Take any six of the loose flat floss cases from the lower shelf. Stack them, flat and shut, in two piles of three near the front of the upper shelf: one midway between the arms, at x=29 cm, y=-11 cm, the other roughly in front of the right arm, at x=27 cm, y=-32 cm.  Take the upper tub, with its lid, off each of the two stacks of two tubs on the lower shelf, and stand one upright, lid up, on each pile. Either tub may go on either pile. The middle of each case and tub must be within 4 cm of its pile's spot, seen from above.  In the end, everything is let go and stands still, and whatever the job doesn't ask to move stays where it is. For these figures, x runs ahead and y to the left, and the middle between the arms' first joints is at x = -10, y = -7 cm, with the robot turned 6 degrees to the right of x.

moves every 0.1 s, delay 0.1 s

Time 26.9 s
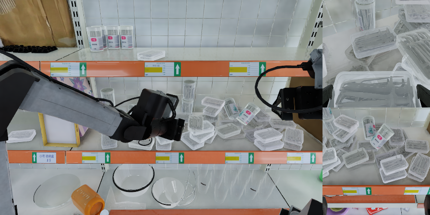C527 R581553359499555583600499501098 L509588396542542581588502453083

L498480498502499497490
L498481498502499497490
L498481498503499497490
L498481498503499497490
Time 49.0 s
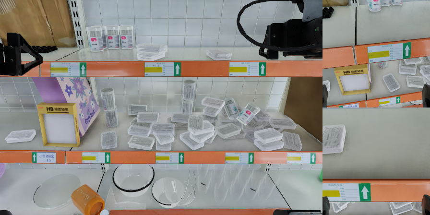C527 R572523367501544590600499500094 L428522351513533593599501486097

R521566487498495501500
R518567497500490502500
R517566504502485502500
R517565511504480502500
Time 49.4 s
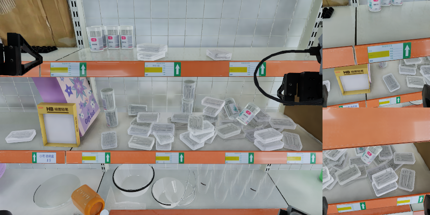C527 R586548362509548587600499490097 L428522351513533593599501486097

R517562516506477501500
R518561522506474501500
R521563525505474502500
R521560528504474502500
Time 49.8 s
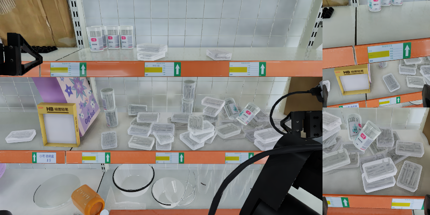C527 R596571367494547588600500507097 L428522351513533593599501486097

R519557530505474501500
R508541531505480501500
R496527531506486500500
R485513531505491502500
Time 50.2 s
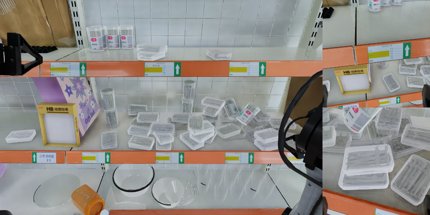C527 R605591378476547585596499528097 L428522351513533593599501486097

R481514529501495507500
R486513517498499510500
R492512506495502511500
R497509500495503509500
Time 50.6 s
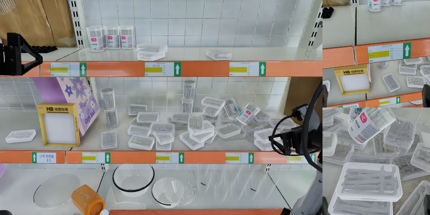C527 R600593387471543585593493535097 L428522351513533593599501486097

R498506500497502507500
R498506499498501507500
R498505499498500506500
R498504499498500505500
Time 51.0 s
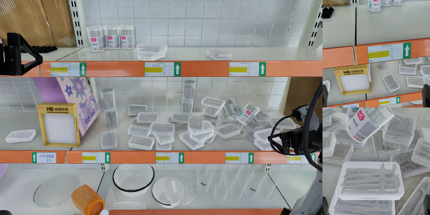C527 R600594387471544585594497533097 L428522351513533593599501486097

R498502499499499504500
hold
hold
R500497500
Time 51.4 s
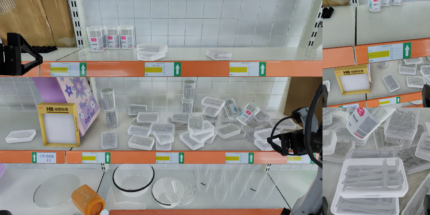C527 R600596387469545584594501534097 L428522351513533593599501486097

R500497501
R501497501
R501497501
R502498501
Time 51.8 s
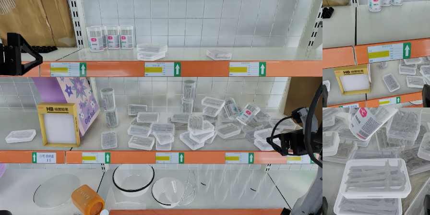C527 R599595387468544584594503534097 L428522351513533593599501486097

R502498501
R501497502
R501497502
R502497501
R502498501
hold
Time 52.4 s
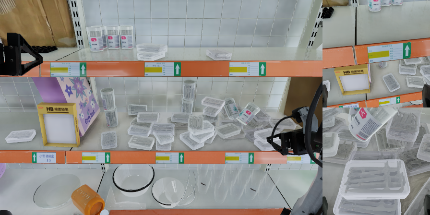C527 R599595387468544584594502534098 L428522351513533593599501486097

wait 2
R495502510
R490504520500501499500
R487509524
R488516522495504504500
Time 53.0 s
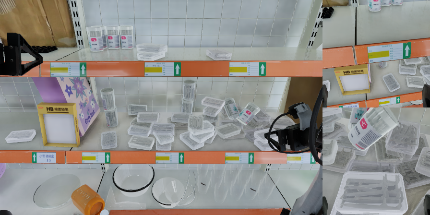C527 R598593392468541585593496537098 L428522351513533593599501486097

R493521516494505505500
R495522511494505505500
R497519504494505504500
R498516499494504503500
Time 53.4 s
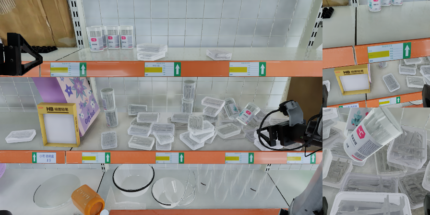C527 R596595399468541586593497536098 L428522351513533593599501486097

R498514497495503502500
R498513497496503502500
R498513497496502502500
R497513496496502502500
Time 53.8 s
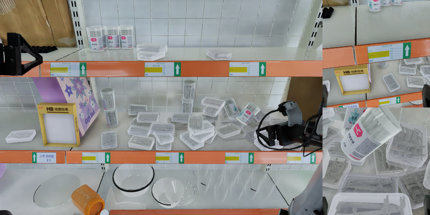C527 R596596399469542585594499535098 L428522351513533593599501486097

R498511496497502501500
R498507498
R500502499
hold
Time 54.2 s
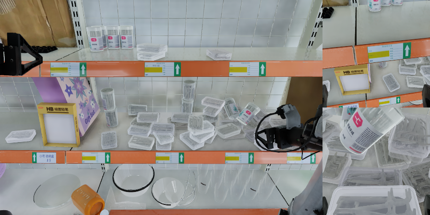C527 R595598398470544585594501533098 L428522351513533593599501486097

hold
hold
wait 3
R500499500500500500475
R500499500500500500475
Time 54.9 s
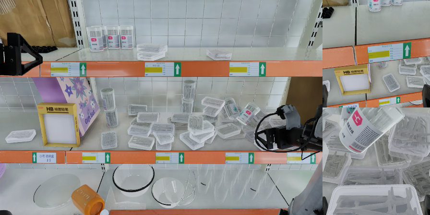C527 R595599398470544585594501533091 L428522351513533593599501486097

R500499500500500500488
R500499500500500500489
R500499500500500500489
R500499500500500500489
R500494499
R501489499
R501483498
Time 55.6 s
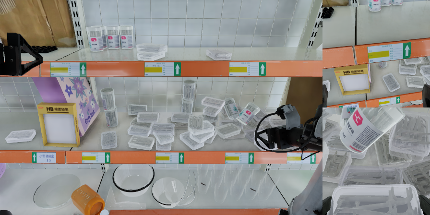C527 R595599398470545584594502533085 L428522351513533593599501486097

R504478500
R505479502503499498490
R505480505505499497490
R506482506505499496490
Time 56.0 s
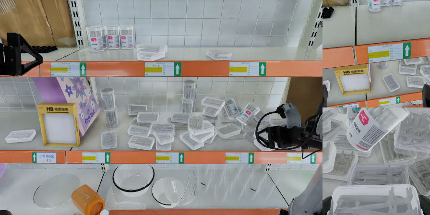C527 R594598396468547582594506533085 L428522351513533593599501486097

R505483505505499496490
R505483505505499496490
R505483505505499496490
R504486504505499497490
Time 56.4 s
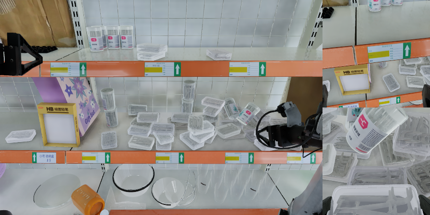C527 R594596397469546583594504533085 L428522351513533593599501486097

R503492502503499498490
R501497500
R501497501
hold
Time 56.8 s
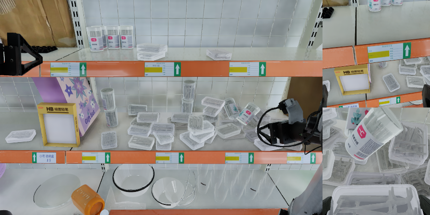C527 R595593397470545584594501533085 L428522351513533593599501486097

hold
hold
hold
hold
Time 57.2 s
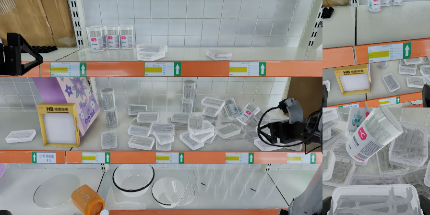C527 R595593398469544584594501534085 L428522351513533593599501485097

R501494488500502501490
R501488476500504501490
R493476457502509500490
R483472443503513500490
R475469440502516502490
